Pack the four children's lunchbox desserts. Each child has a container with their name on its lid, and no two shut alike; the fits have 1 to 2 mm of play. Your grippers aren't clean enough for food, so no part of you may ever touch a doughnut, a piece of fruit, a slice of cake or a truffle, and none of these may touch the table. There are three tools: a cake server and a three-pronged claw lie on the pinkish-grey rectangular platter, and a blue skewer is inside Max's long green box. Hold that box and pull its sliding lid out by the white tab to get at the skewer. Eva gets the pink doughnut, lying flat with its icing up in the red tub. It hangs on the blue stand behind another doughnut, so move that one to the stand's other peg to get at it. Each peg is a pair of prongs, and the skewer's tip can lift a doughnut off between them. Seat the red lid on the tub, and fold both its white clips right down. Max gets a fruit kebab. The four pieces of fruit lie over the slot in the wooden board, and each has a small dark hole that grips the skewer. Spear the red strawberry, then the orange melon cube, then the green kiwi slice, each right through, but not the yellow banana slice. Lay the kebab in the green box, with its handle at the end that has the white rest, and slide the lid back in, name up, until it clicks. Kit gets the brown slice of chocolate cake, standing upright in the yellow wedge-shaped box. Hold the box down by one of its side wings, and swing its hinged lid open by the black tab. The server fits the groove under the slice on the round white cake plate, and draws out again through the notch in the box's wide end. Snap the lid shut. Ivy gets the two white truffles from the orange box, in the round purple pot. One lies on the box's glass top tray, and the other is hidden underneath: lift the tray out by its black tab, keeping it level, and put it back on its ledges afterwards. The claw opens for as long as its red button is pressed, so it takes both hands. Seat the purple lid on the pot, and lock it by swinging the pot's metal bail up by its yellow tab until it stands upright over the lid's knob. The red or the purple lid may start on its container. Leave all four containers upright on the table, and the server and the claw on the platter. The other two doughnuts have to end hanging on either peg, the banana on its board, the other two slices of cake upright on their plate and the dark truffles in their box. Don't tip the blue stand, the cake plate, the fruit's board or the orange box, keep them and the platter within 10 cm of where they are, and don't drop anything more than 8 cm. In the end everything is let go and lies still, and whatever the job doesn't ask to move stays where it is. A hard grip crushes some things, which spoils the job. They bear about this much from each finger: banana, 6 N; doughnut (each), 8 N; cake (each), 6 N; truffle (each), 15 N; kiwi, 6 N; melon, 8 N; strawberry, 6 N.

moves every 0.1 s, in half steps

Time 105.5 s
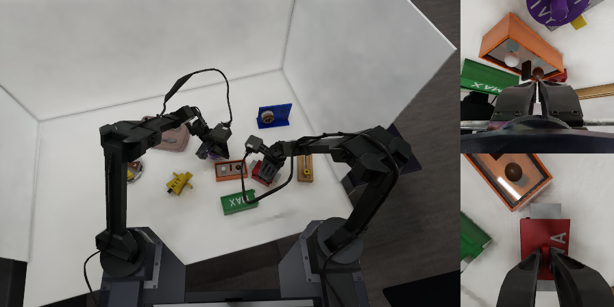C562 R531724351480597511554501584008 L496716361557574465553498585000

R497512492
R497512492
R497510492
R496506495
R499506496
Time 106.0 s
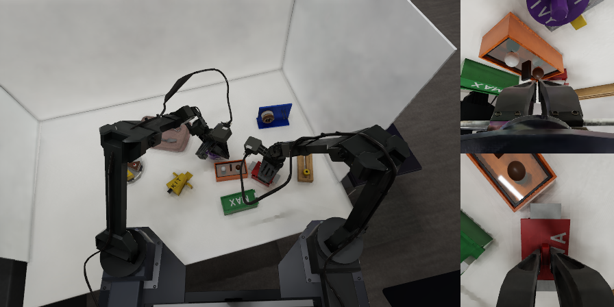C562 R531725350481598510553502585008 L496716361557574465553498585000

R500504497
hold
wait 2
R500506497
R502512499
R502510499
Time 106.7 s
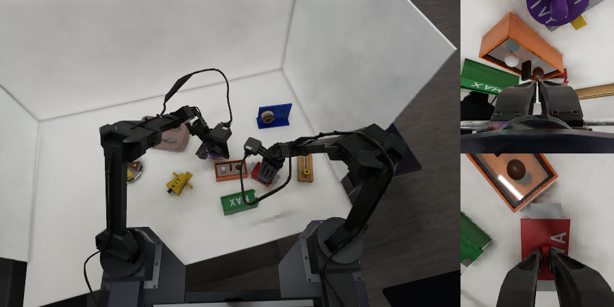C562 R531726350481598510552501585008 L496716361557574465553498585000

R503512498
R502514496
R505512496
R505508496
R506506495
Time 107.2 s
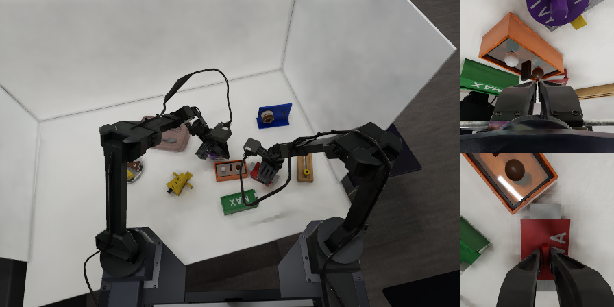C562 R531728350480597511552501585008 L496716361557574465553498585000

R506506495
R506506495
R505504493
R506504495
R505506493
R506504495
R505504493
R505502496
R505502496
R505504496
R505502496
R505502496
R503502495
R502502496
R502502496
R503502498
R503502498
R505502496
R503502498
R503502498
R506502495499502498494
R512502493
R513502497499510498493
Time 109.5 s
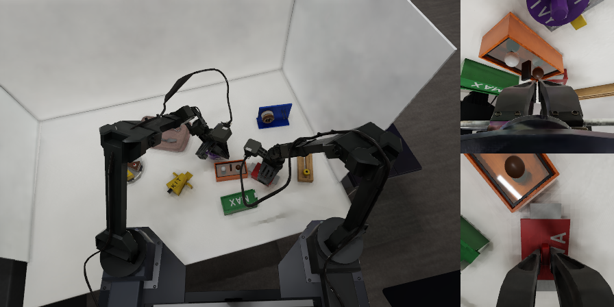C562 R531728350481598511553501585008 L496716361557574465553498585000

R511500501499518498493
R512498508500522500493
R513500510500522500493
R512500511500522500494
R516500513500524500494
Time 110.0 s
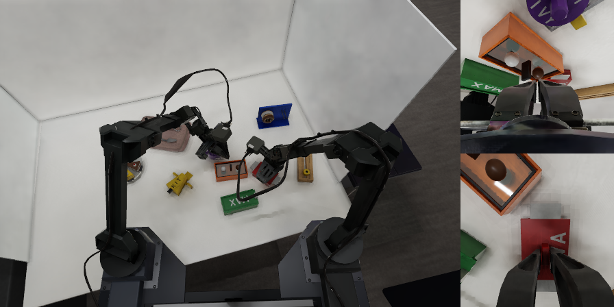C562 R532728351483598513565501576008 L496716361557574465553498585000

R513500513500516500494
R510500510500508500494
R508500507
R508500507
R509500505
R508500507
R508500507
R508500507
R508500507
R508500507
R509500505
R507500505
R508500507
R507500505
R505500506
R507500505
R507500505
R507500505
R505498506
R507500505
R507500505
R507500505500504500515
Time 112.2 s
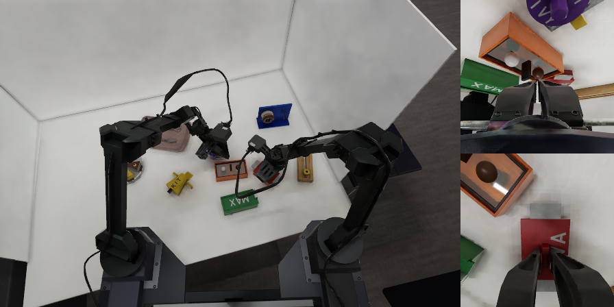C562 R533728351483598514568501573009 L496716361557574465553498585000

R507500505500504500515
R505500506500504500511
R501498504
R501498504
hold
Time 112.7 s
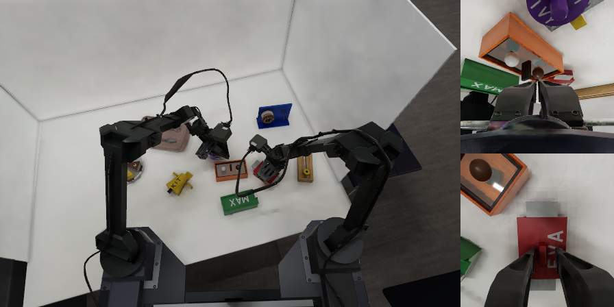C562 R534729352484598513569501572021 L496716361557574465553498585000

R511472494506498501500
R519446485510496500500
R514452486509496498500
R523474471514494499500 L530500502501512502500
R539494456522490498500 L561500503502524499500
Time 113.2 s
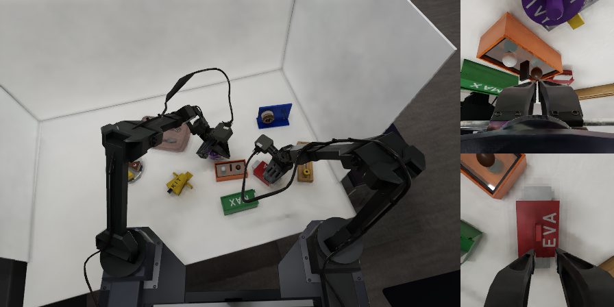C562 R539723348485597520568496573021 L498716362556574464556498583000

R541498455524490499500 L573498498502528499500
R536502456524490504500 L579502496502530499500
R535504457525490509500 L581502505502530499500
R535506460526492513500 L581504505502532499500
R525508467521496517500 L575522504500530500500
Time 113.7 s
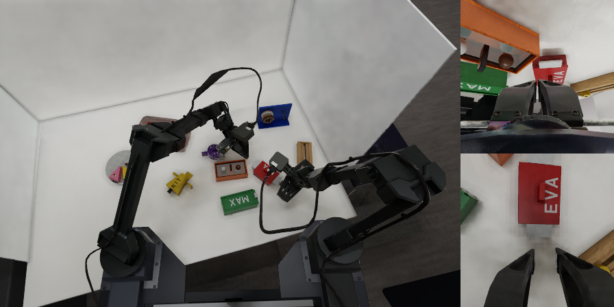C562 R548724339479591536566485574021 L515718363547574452574497568000

R513508477513498520500 L567538503501526502500
R505508481509498521500 L553544506500522503500
R502508483507498515500 L539530505500516500500
R488508494505498522500 L522512503500508500500
R475508507505498532500 L509500505
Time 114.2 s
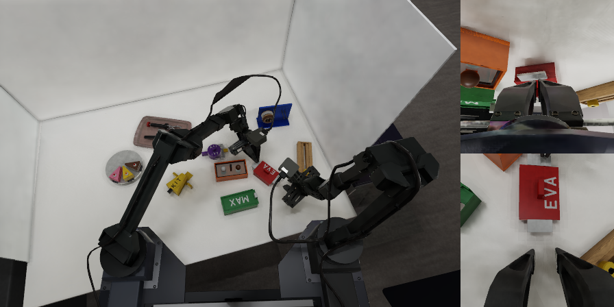C562 R549726338466584543569491572021 L523726363539574446582499558000

R473506511502498529500 L505494506
R473502511503496520500 L507490505
R473500514504494515500 L505492503
R477500513504496512500 L505492503
R480500513503496510500 L504494502
